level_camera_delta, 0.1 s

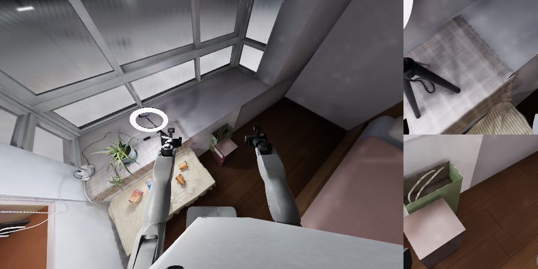R 354 700 443, 9 59 80, 99 -15 0, 89. L -231 706 441, -9 59 80, 99 15 0, 89. Base. Camera 1188, -2 83 55, 100 3 0

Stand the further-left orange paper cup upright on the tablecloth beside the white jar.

L500500500 B510497492
